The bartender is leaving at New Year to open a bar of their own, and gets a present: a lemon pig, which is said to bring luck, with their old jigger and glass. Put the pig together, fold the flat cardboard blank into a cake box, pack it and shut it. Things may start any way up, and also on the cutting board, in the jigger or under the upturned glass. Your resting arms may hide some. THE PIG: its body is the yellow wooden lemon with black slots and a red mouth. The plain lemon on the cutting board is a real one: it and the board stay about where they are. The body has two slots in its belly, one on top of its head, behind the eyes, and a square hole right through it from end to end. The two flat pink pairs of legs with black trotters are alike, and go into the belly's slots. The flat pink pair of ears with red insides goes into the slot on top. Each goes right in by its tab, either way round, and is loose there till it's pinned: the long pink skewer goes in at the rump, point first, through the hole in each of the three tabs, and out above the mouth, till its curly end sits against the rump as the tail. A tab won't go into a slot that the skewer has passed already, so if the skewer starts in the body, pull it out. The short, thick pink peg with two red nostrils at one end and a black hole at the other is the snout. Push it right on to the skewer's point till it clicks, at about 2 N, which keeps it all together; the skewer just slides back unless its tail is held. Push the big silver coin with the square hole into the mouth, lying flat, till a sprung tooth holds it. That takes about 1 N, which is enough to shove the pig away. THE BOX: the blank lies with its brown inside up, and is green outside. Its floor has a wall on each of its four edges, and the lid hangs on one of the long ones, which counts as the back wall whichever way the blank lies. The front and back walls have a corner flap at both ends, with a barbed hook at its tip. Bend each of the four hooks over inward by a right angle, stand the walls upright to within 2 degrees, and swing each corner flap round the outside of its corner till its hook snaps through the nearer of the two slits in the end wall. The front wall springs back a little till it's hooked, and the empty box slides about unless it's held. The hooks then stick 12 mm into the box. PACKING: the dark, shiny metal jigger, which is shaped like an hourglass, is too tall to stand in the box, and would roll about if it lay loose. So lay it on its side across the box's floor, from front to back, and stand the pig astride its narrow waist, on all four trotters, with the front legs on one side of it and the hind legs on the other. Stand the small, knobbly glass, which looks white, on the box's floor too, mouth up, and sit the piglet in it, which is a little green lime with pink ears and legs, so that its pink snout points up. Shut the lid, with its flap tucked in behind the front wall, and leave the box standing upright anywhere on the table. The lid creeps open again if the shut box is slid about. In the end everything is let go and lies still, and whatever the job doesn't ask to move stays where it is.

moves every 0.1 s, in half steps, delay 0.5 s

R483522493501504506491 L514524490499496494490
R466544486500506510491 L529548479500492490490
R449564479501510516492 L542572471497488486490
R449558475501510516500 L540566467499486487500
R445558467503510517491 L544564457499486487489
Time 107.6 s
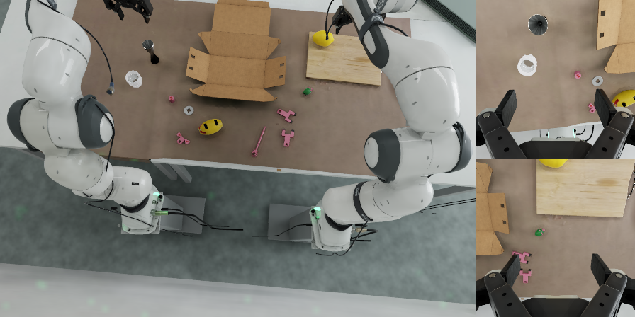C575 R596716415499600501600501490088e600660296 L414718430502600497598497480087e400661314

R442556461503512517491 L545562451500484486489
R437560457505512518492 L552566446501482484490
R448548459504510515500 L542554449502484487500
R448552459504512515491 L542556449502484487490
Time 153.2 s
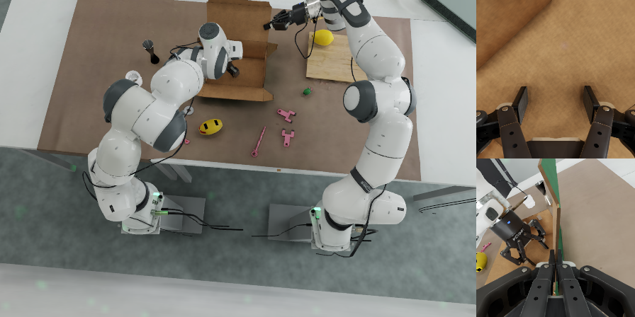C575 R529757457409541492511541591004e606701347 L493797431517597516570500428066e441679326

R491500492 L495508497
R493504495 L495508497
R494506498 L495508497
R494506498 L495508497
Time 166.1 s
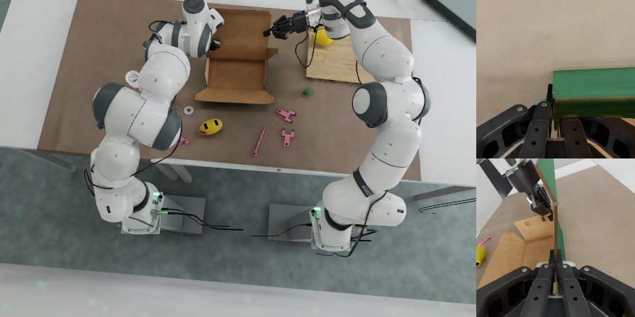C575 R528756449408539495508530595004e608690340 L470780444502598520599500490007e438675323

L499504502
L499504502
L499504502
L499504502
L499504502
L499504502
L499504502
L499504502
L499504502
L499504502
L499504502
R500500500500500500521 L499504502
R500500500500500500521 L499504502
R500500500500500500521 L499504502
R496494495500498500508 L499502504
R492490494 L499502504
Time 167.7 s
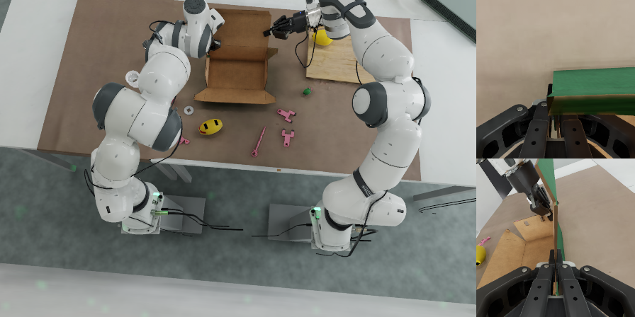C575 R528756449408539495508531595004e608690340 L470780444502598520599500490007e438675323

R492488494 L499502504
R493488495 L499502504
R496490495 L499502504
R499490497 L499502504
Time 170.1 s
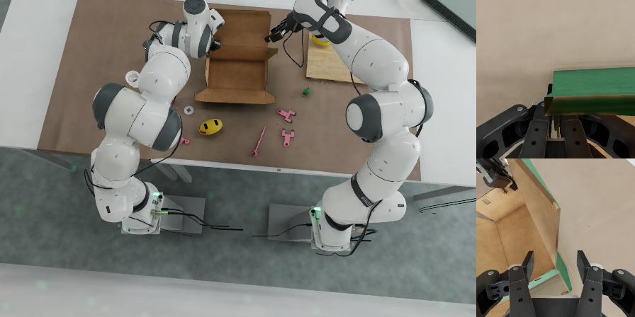C575 R533760447440579512550526583061e597676327 L469780444502598520600500490007e438675323

R510520492495520472507 L499502504
R501518491496520471508 L499502504
R498516492494520469508 L499502504
R497514493493520471508 L499502504
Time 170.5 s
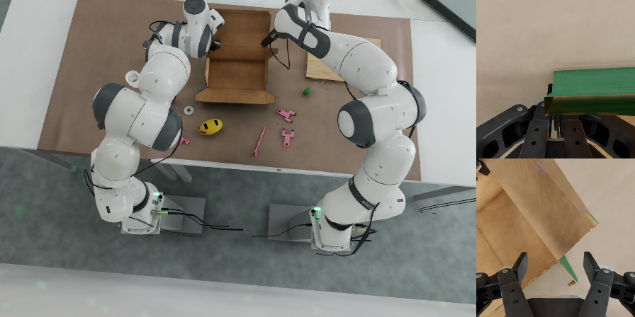C575 R532763445460590515565517574072e591675324 L469780444502598520600500490007e438675323

R498510499495514482500 L499502504
R498508506497508491500 L499502504
R502510511498504496500 L499502504
R504512512 L499502504
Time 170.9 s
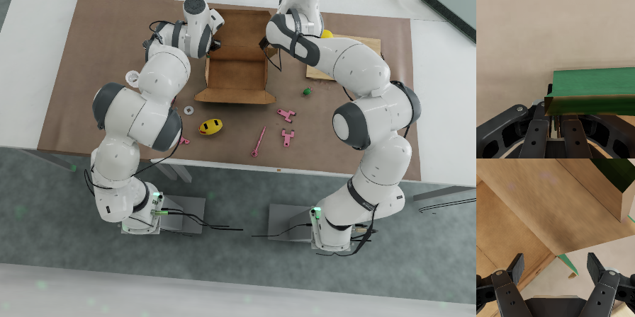C575 R533766444476596517574507566084e587675323 L469780444502598520600500490007e438675323

R499512512 L499502504
R498512511 L499502504
R495510511 L499502504
R494508508 L499502504
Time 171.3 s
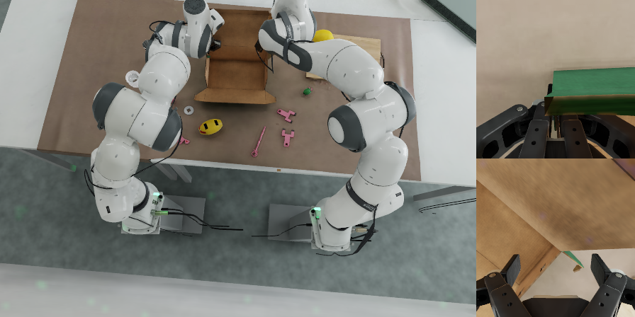C575 R533766442486598516579501561088e584675323 L469780444502598520600500490007e438675323

R497504505 L499502504
L499502504
L499502504
R502496497 L499502504
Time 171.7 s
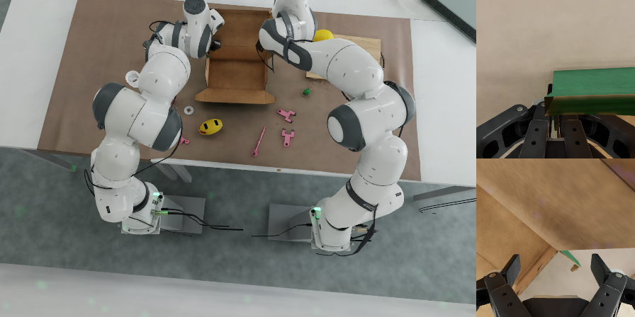C575 R533767442486598516580501561088e584675323 L469780444502598520600500490007e438675323

R502496497 L499502504
R501498496 L499502504
R501498496 L499502504
R501498496 L499502504
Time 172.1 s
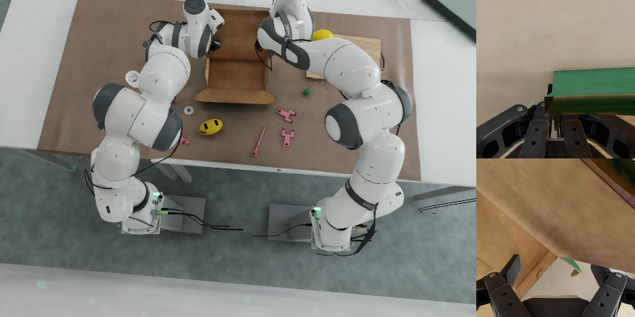C575 R533768444487598515580501561088e583677325 L469780444502598520600500490007e438675323

R501498496 L499502504
R501498496 L499502504
R501498496 L499502504
R495512494 L499502504
R488524492 L499502504
R488542492 L499502504
R491556496 L499502504
R494566501 L499502504
R495572507 L499502504
R497556508 L499502504
R495536507 L499502504
R496518502504514501500 L499502504
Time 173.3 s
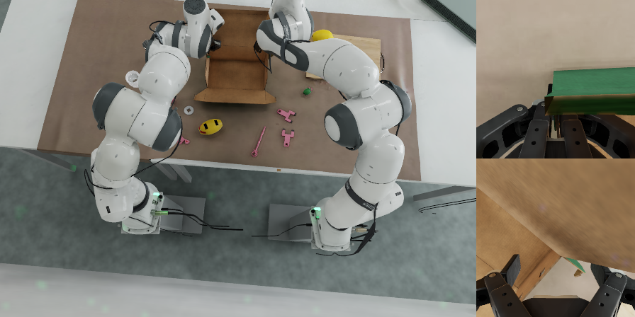C575 R532770442487598514580501561088e583677325 L469780444502598520600500490007e438675323

R497508498504530501500 L499502504
R496506495504542501500 L499502504
R494508491504546501500 L499502504
R495506489504548501500 L498502503
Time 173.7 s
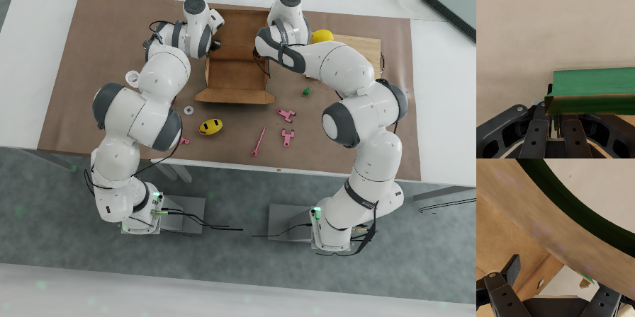C575 R531778442488598514580502561088e582679327 L469780444502598520600500490007e438675323

R495504487504548501500 L498502503
R493502486503550499500 L499502504
R491502484502550501500 L499502504
R499502484502548501477 L499502504
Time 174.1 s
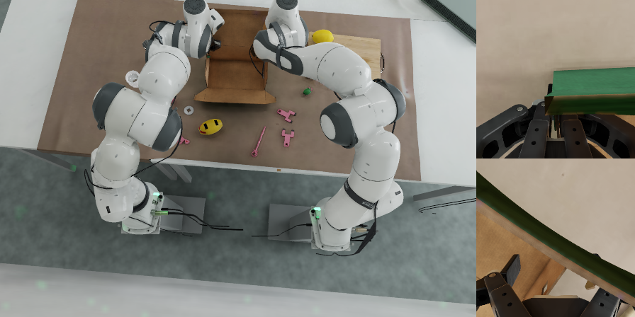C575 R531779442490598516588501548088e581679327 L469780444502598520600500490007e438675323

R508502484502548501477 L499502504
R517504482500536500460
R521504480499526502462
R524504480499518502467
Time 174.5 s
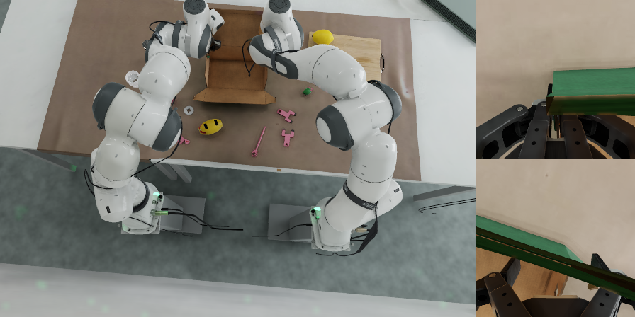C575 R529780442496598519597500524088e578679325 L469780444502598520600500490007e438675323

R520504482501512503482
R512504479502506501478
R507502478502502501481
R505502479502500501470
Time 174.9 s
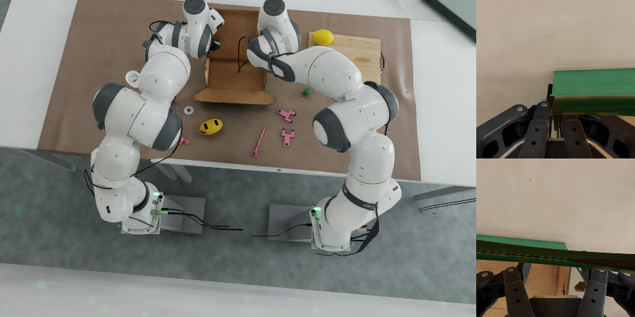C575 R530779441500598520600500502057e576679324 L469780444502598520600500490007e438675323

R500502483501500503486
R496502485502500504489
R499502487502500504494
R499502487502500504494
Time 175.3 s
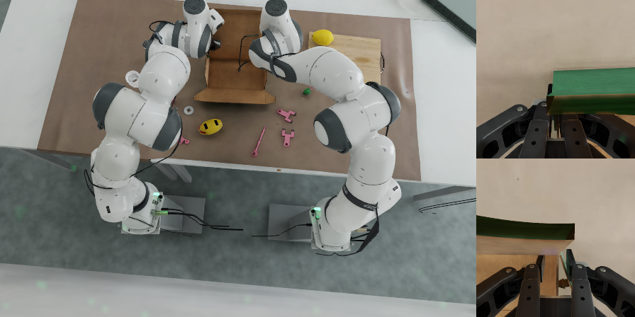C575 R533780440502598519600499495022e576678323 L469780444502598520600500490007e438675323

R498502489502500504494
R498502489
R498502489
R498502492
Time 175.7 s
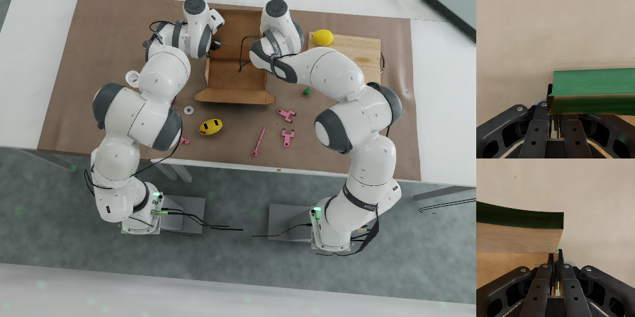C575 R533780440502598519600499495006e577677323 L470780444502598520600500490007e438675323

R498502492
R498504496
R499506497
R500506500
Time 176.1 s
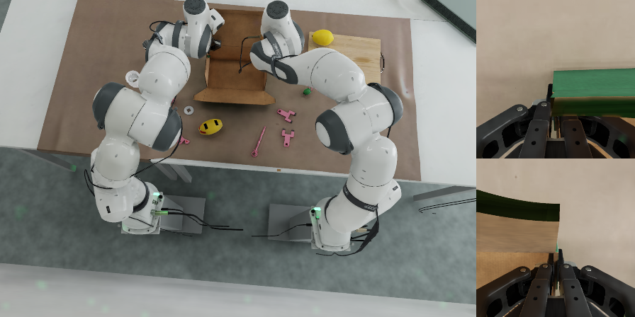C575 R533780439501598521600500495006e577677322 L470780444502598520600500490007e438675323

R500506500
R500506500
R500506500
R500506500
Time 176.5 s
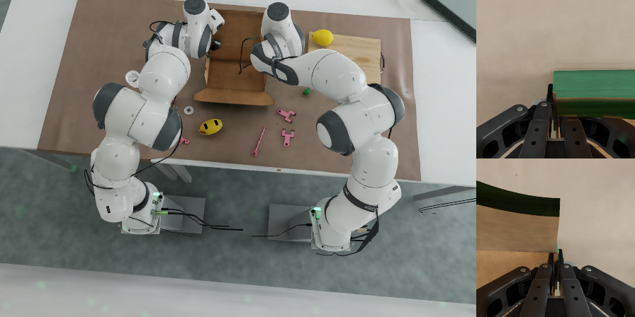C575 R533780438501598521600500495006e577676321 L470780444502598520600500490007e438675323

R500506500
R500506500
R500506500
R500506500
R500506500
R500506500
R500506500
R500506500
R500506500498498499524
R500506500498498499524
R500506500498498499524
R497498508501500498511
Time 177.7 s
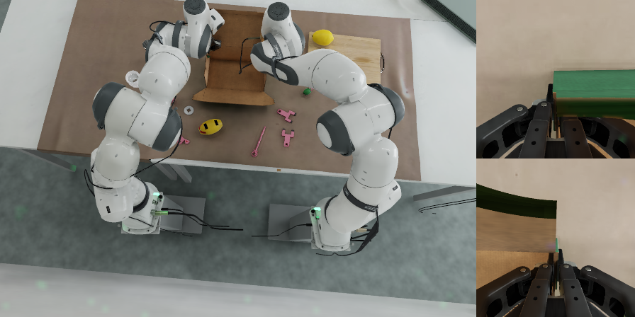C575 R533780438500598521600501495006e577676321 L470780444502598520600500490007e438675323

R495490514
R495488514
R495488514
R495490514
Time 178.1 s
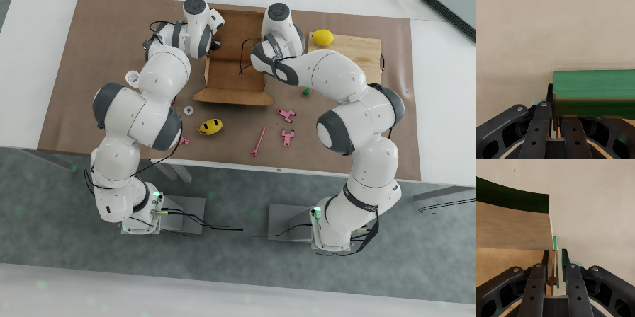C575 R534781437500598519600501495024e577676321 L470780444502598520600500490007e438675323

R496494509
R498498506
R501502503
R503480502
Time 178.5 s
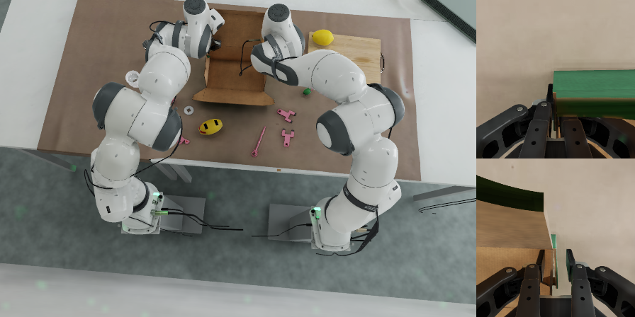C575 R534781437500598519600500495030e577676321 L470780444502598520600500490007e438675323

R503454502
R503430502
R504414498
R507430493
